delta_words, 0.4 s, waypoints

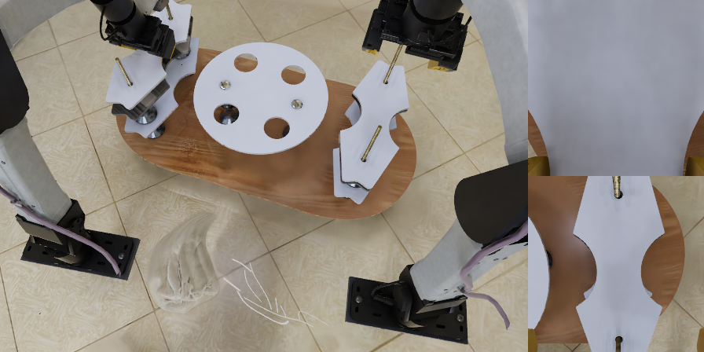R 213 446 407, 10 96 28, 94 0 -33, 76. L -243 594 564, 8 96 26, 95 1 -32, 61. Camera 875, -1 91 41, 100 1 0

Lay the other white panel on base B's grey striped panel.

R right 0 open 1 L down 9 near 3 tipaway 2 close 11
